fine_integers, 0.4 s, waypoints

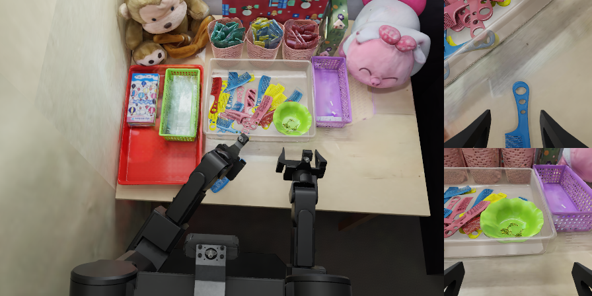R 446 -245 112, 94 -3 -34, -3 -100 0, 99. L 425 -43 84, 42 -35 -84, -66 -75 -2, 47. Camera 23 -27 1218, 36 2 -93, 4 -100 -1
44648,-24530,11173,25608,-412,17897,9907,42493,-4318,8442,26597,-10153,7965,4655

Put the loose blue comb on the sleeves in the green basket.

44548,-24629,10975,25608,-412,17897,9907,42323,-4865,6575,26655,-10664,7011,4681
